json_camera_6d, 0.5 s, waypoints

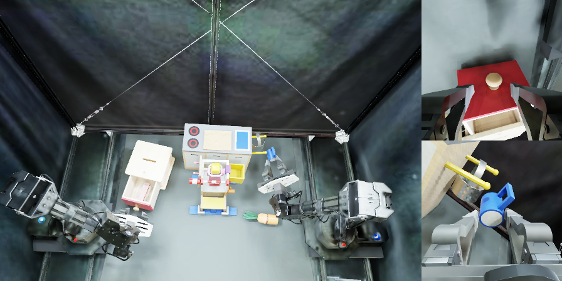R 239 75 1183, -2 -78 62, 77 -41 -48, 33. L -282 271 1155, -11 -10 99, -94 -31 -14, 45. Camera 1245, 2 -44 -90
{"right": {"position": [0.239, 0.075, 1.183], "rotation": [-0.634, -0.471, -0.613, 0.773, -0.411, -0.483], "gripper": 0.033}, "left": {"position": [-0.282, 0.271, 1.155], "rotation": [-0.317, 0.947, 0.058, -0.942, -0.306, -0.140], "gripper": 0.045}}

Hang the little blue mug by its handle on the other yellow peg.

{"right": {"position": [0.217, 0.075, 1.186], "rotation": [-0.636, -0.460, -0.619, 0.771, -0.409, -0.488], "gripper": 0.000}, "left": {"position": [-0.284, 0.270, 1.158], "rotation": [-0.337, 0.939, 0.062, -0.933, -0.324, -0.155], "gripper": 0.044}}
